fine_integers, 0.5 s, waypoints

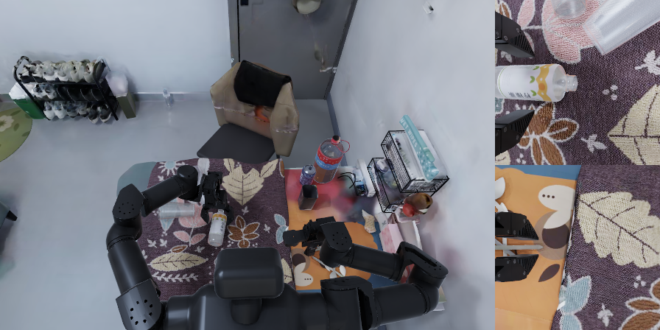R 284 -256 61, -1 1 -100, 99 16 -1, 23. L 408 106 61, -26 3 -97, -14 -99 1, 81. Camera -90 5 1245, 55 -2 -83, -3 -100 1
28365,-25623,6129,-20342,-23815,4,2252,40830,10552,6108,-30995,2124,4130,8129

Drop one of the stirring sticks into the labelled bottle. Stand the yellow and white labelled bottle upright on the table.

28423,-25902,5288,-20382,-23817,55,2176,40485,10634,5023,-30869,2133,4043,8018
